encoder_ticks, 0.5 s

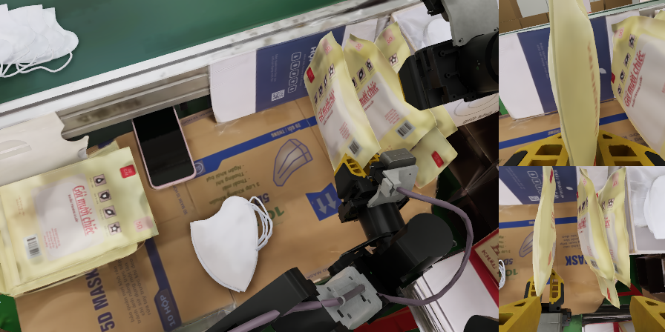R joints -20 94 110 -79 -12 -24, 357 -287 296, 48 6 -87, 13 -99 0, 59. L joints -67 136 79 48 -71 2, 350 -216 110, 100 7 -5, 6 -98 -18, 11. Camera 59 7 806, 41 -9 -91, -21 -98 0
1825,3121,3295,1150,1911,1780,59,1287,3596,2942,2598,1246,2067,11

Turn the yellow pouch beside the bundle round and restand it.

1825,3121,3295,1150,1911,1780,60,1277,3704,3069,2618,1212,2132,6
